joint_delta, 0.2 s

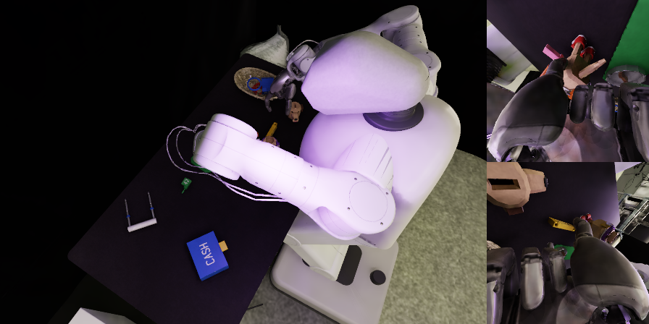R joints 76 -71 -4 103 -79 22 -9, 367 -235 90, -35 33 -88, -93 2 37, 69, tips -58 -55 202, -56 -137 202, -25 -77 96, -5 -81 91, 14 -87 80. L joints 116 -12 -66 86 -70 -28 25, 396 18 94, -21 -15 -96, 56 -83 1, 55, tips -48 64 200, -48 131 199, -22 72 103, -2 75 100, 16 82 87. Camera 62 534 1045, 27 -43 -86, -85 -53 0

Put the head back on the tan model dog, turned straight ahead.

R510497493507437513523504m500500500r500500500 L500500500500500500500485t500499500i500499500
